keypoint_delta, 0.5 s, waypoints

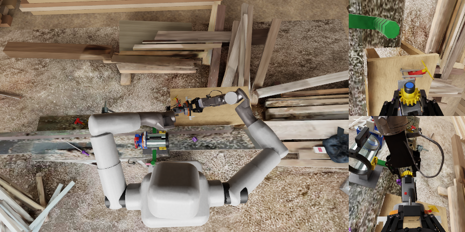R 84 1065 414, -82 57 0, -18 -27 95, 26. L -41 1124 403, 1 88 47, -19 -46 87, 37. Camera 1349, -1 95 32, 100 1 0

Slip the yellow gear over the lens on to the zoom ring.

R499499500496494525505508476 L501499501498494512503508486
